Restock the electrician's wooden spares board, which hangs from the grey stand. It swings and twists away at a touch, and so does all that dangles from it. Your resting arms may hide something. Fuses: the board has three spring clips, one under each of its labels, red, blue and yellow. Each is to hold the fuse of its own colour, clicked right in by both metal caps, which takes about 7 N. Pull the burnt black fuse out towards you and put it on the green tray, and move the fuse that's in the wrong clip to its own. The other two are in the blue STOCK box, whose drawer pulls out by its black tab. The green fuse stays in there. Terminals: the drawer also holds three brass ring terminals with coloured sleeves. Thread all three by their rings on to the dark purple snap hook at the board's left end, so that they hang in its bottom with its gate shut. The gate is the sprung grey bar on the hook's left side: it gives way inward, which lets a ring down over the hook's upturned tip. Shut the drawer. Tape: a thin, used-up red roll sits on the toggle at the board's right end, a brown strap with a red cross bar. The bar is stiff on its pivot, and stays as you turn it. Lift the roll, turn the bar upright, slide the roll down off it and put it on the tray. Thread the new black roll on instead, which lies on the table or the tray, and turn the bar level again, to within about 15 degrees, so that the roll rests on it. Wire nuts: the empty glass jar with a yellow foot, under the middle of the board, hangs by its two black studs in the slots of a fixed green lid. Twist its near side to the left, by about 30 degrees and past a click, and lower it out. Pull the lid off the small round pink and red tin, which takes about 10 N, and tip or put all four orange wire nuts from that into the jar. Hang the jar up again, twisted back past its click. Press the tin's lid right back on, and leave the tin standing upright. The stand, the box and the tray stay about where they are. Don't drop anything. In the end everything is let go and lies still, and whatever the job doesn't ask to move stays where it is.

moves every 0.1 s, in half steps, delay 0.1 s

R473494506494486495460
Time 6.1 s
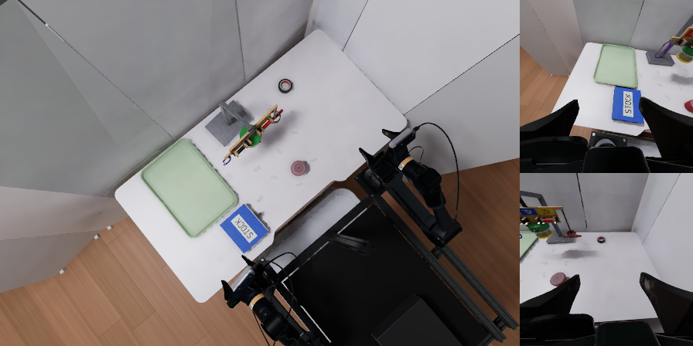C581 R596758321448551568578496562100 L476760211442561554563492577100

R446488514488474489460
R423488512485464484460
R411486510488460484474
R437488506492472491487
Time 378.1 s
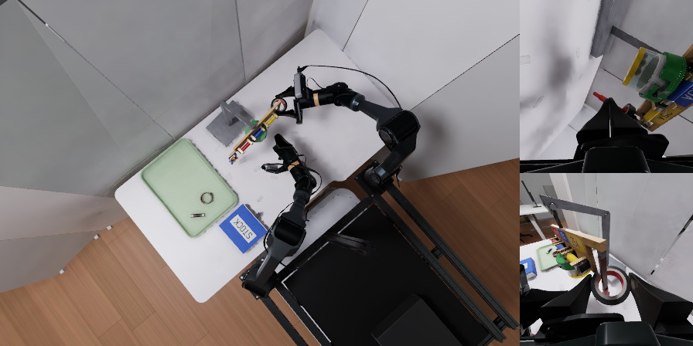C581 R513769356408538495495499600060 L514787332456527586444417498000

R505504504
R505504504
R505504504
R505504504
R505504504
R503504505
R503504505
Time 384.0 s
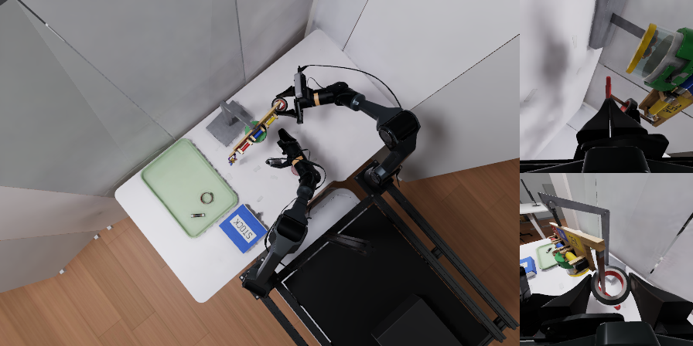C581 R514770357408539496495500600060 L518785337456525586445416497000

L501506496
L501506496
L501506496
L501506496
L503506497
L503504497
hold
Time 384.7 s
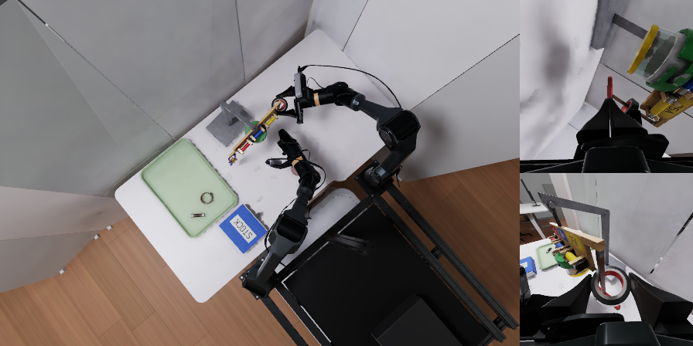C581 R514770357408539496495500600060 L518786337457527586445417498000

hold
hold
R494524495500508494490
R489548491499516486490
R489564488497518482490
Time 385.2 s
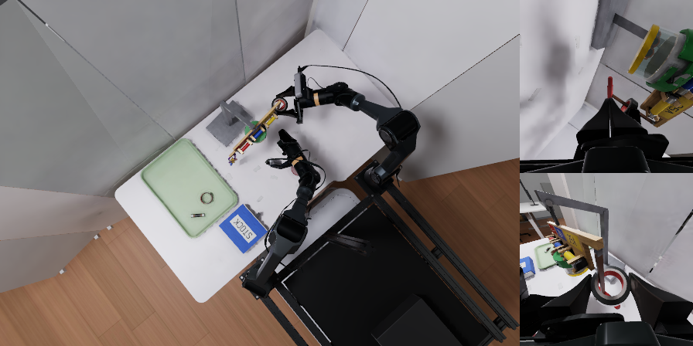C581 R514773357409542499499500600060 L518786337457527586444417498000

R488564487496516483490
R492544491498512490490
R495536493499510492490
R498534493498510493490
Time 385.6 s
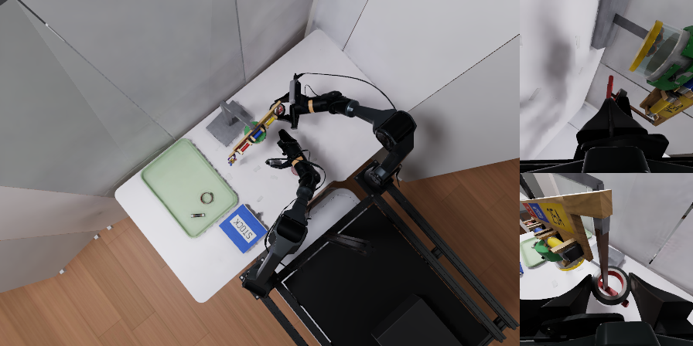C581 R512781356413548506507500600060 L518786336457527586444417498000

R495532490497506497490
R493532486496504502490
R495522488
R495518488
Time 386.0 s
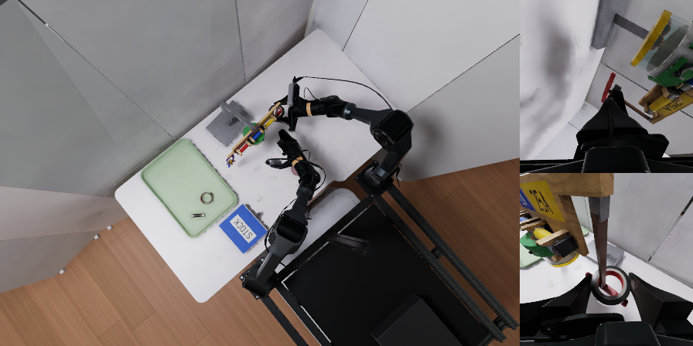C581 R512785355413549508510501599060 L518786336457527586444417498000

R495516488496500505490
R496518486496500505490
R496516486496498505490
R497504492
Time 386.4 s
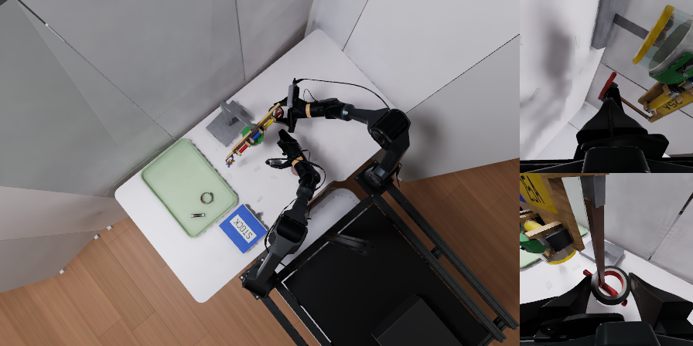C581 R512788355413549509512502599060 L518786336457527586444417498000

R498494496500500503490
R500492497
R498494496
R498494496
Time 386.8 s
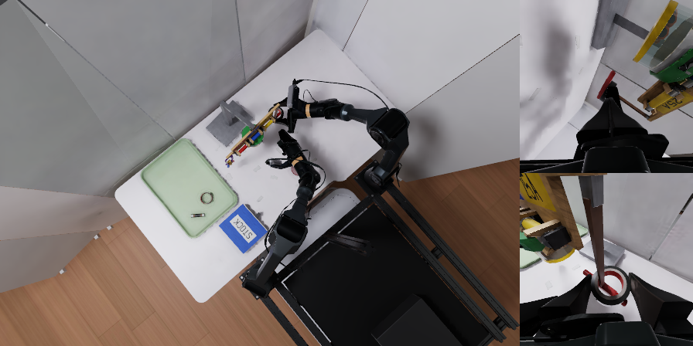C581 R512788355413548509512503599060 L518786336457527586444417498000

R500494494
R500494494
R498494496
R500494494
R500494494
R500494494
R500494494
R500494494
R500494494
R498496496
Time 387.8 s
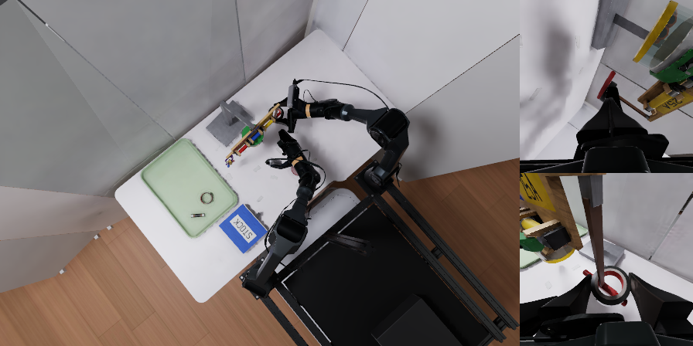C581 R512788355413548509512503599060 L518786336457527586444417498000

R498496496
R498496496
R498496496
R498498496
R498498496
R498498496
R498498496
R497498497
R497498497
R497498497
R497498497500498500526 L492490472
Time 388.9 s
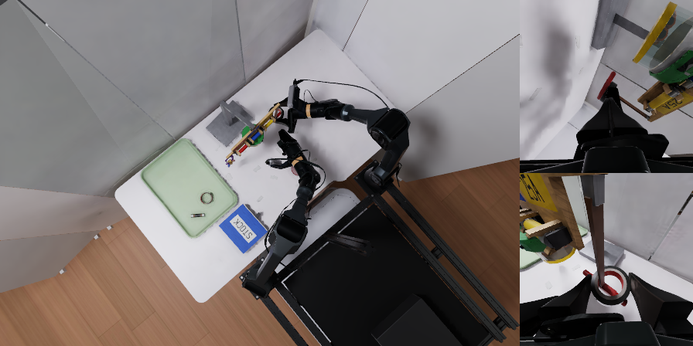C581 R512787355413548509512503599060 L518786336457527586444417498000

R497498497500498500526 L484482446502500501500
R498498499500498500521 L482480442
L484476436506500502500
L484474430506502502500
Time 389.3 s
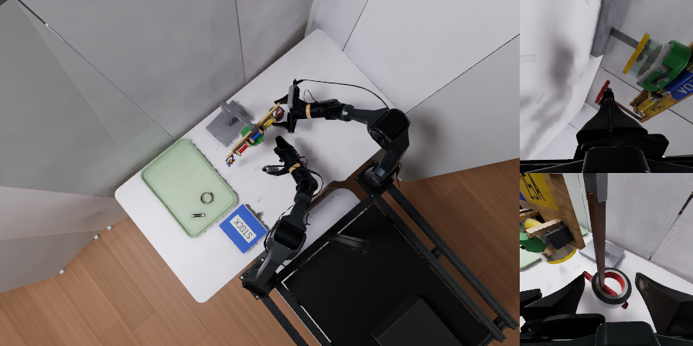C581 R512787355413548509512503599084 L514784327457528585443418499000

L485478441
R511490496 L491488471
R525482495499500502500 L498498493502500501500
R534480495
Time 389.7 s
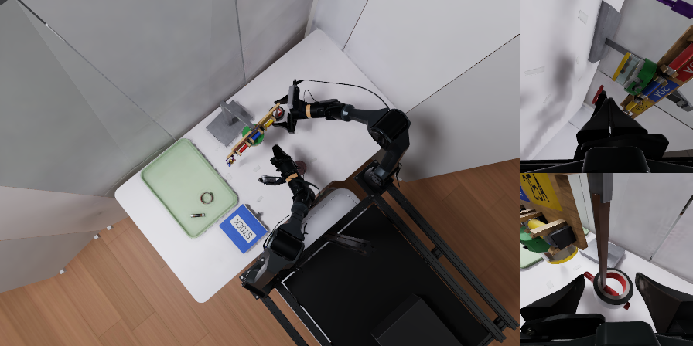C581 R512786354412547508511502599084 L512782320457528586443418498000

R538484496
R549482495
R556478496
R545484497
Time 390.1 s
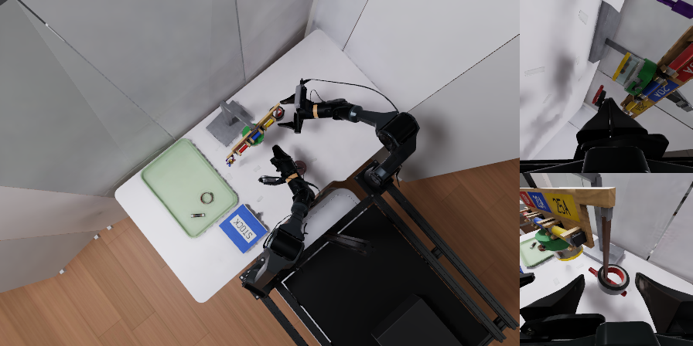C581 R519782353412547509511503599084 L512782320457528586443418498000

R540488497
R537490498
R537488498
R531490498
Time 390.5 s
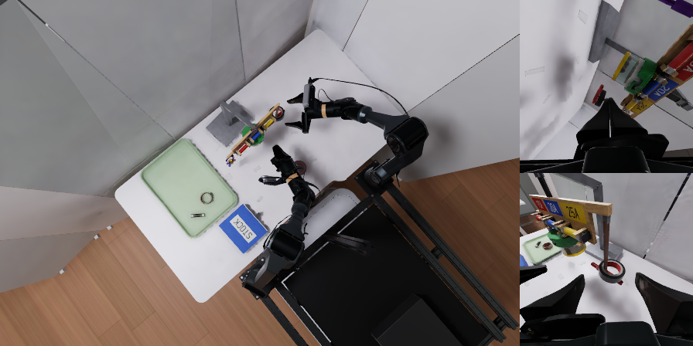C581 R524779352412546508511502599084 L512782320457527586444417498000

R527494500
R524496500
R521496500
R521496500
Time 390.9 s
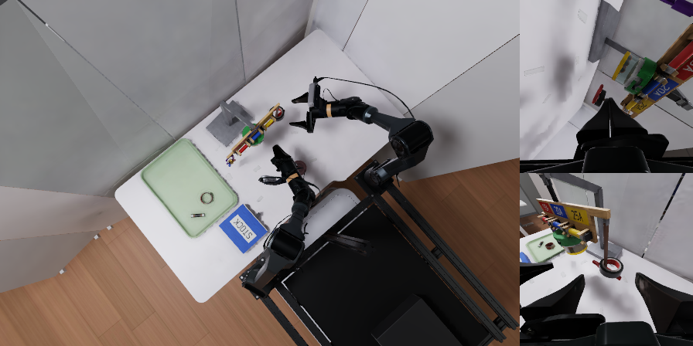C581 R528777352412546508511503599084 L512782320457527586444417498000

R513500503
R506504505500502497500
R503506505
R503506505
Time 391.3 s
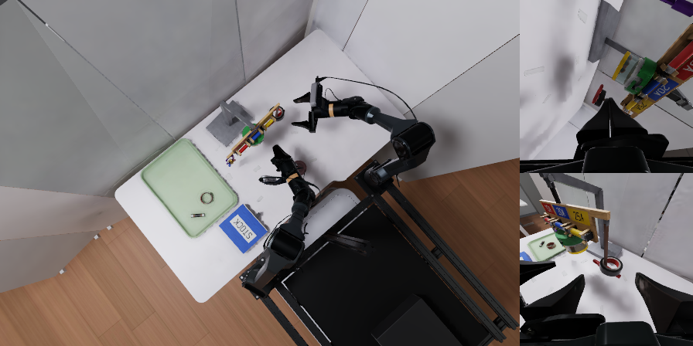C581 R530776352412546508511503599084 L512782320457527586444417498000

R503506505
R503506505
R503506505
R502506507
R502504507
R503504505
R503504505
R503504505
R502504507
R502504507
R502504504
R502504504
R502504504
R502502504
R502502504
R502504504 L500500500500500500540
R502504504 L500500500500500500540
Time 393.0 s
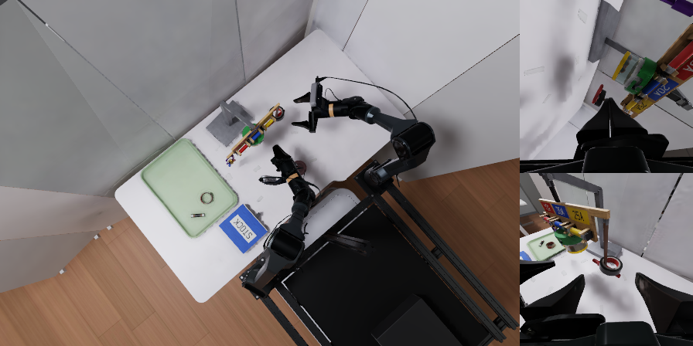C581 R530776352412547508511503599084 L512782320457527586444417498012

R502504504 L500500500500500500540
R502504504 L500500500500500500540
R502502504 L500500500500500500535
R502502504 L498500499500500500519
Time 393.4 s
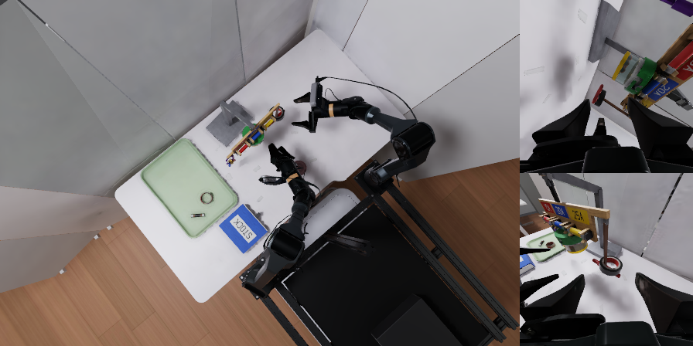C581 R530776352412547508511503599084 L512782320457527586444417498075

R500502503 L500500500500500500505
hold
hold
hold
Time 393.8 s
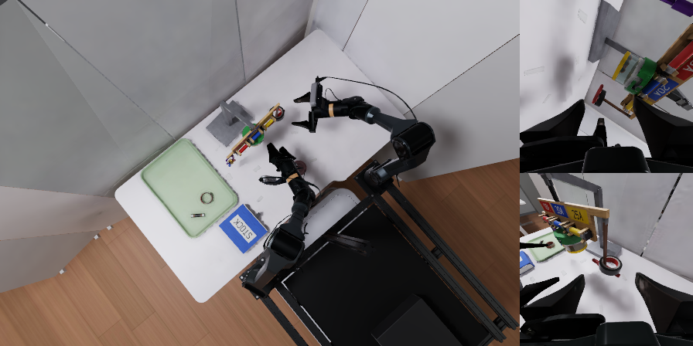C581 R530776352412547509511502599084 L512782320457527586444417498080

hold
hold
hold
hold
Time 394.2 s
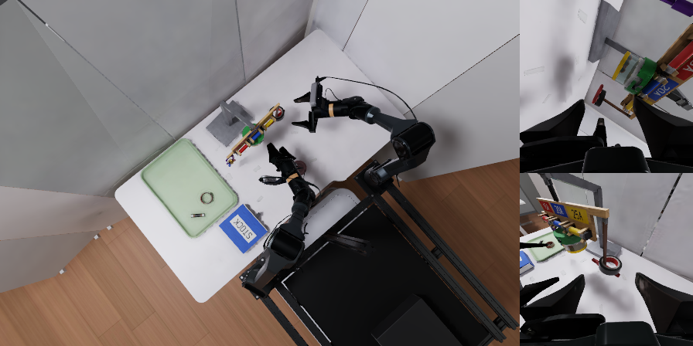C581 R530777352412547509511502599084 L512782320457527586444417498080

hold
hold
hold
hold
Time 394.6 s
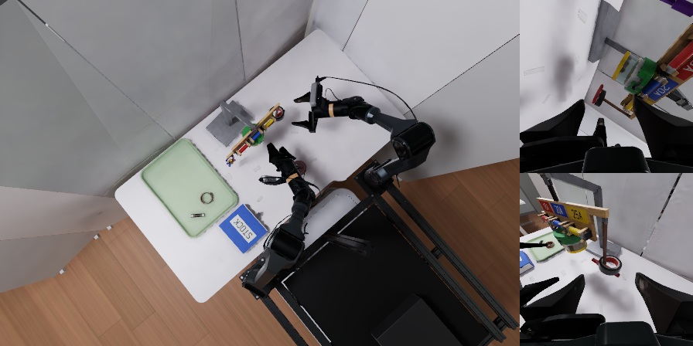C581 R530777352412547509511502599084 L512782320457527586444417498080

hold
hold
hold
hold
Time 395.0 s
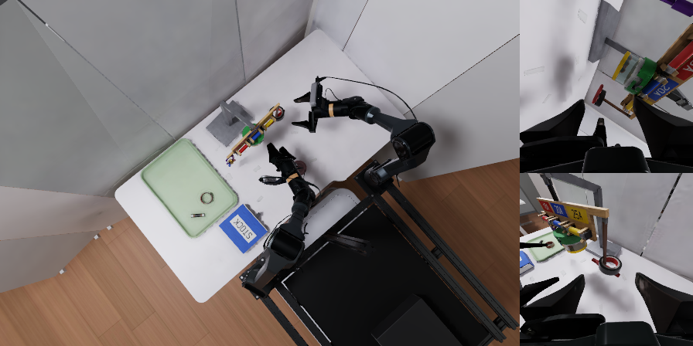C581 R530777352412547509511502599084 L512782320457527586444417498080

done
